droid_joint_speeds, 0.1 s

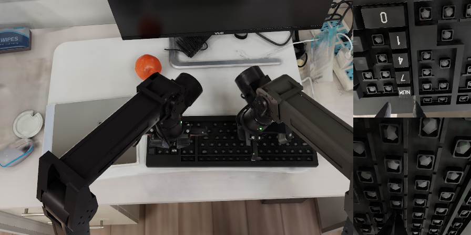R joints 28 106 82 -57 -11 120, 317 -91 25, 0 24 -97, -100 2 0, 0. L joints -37 111 97 -77 0 -35, 284 81 55, -9 1 -100, -4 -100 -1, 24. Camera 5 7 867, 40 7 -91, 0 -100 -8

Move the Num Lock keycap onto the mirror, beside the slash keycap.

[-0.01, 0.00, 0.00, 0.00, 0.00, -0.01, 1.00, -0.01, 0.00, -0.08, 0.08, 0.00, -0.01, 0.74]
